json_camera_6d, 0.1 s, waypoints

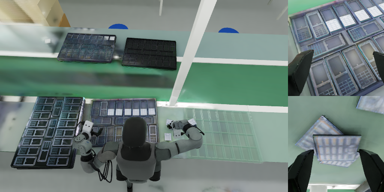R 211 222 1198, -9 22 97, -99 9 -11, 58. L -309 198 1033, 33 -34 88, 91 36 -20, 82. Camera 1167, 2 -50 -87
{"right": {"position": [0.211, 0.222, 1.198], "rotation": [0.117, 0.970, -0.213, -0.989, 0.094, -0.114], "gripper": 0.058}, "left": {"position": [-0.309, 0.198, 1.033], "rotation": [0.253, -0.865, -0.433, 0.910, 0.364, -0.197], "gripper": 0.082}}

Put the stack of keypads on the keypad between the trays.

{"right": {"position": [0.211, 0.225, 1.200], "rotation": [0.119, 0.969, -0.216, -0.989, 0.095, -0.115], "gripper": 0.059}, "left": {"position": [-0.310, 0.198, 1.033], "rotation": [0.254, -0.865, -0.433, 0.910, 0.365, -0.196], "gripper": 0.082}}
